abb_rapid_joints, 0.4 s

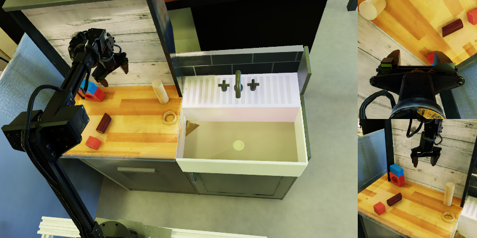R joints 9 27 -11 15 65 -45, 407 96 161, 10 22 -97, -75 66 7, 56. Camera 11 -251 700, 44 24 -87, 15 -97 -19
MoveAbsJ [9.0,26.9,-10.6,14.8,65.0,-45.1], vmax, fine, tool0;
g_MoveTo 56.0;

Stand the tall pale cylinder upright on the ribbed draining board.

MoveAbsJ [3.9,32.1,-15.8,8.3,69.6,-50.9], vmax, fine, tool0;
